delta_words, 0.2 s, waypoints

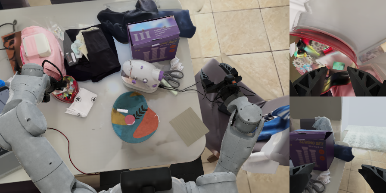R 254 998 454, -36 26 89, 93 3 37, 79. L -426 1168 448, 2 97 24, -100 1 6, 34. Camera 1214, -2 95 32, 100 2 0

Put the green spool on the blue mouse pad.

L right 1 down 8 tipaway 0 close 1
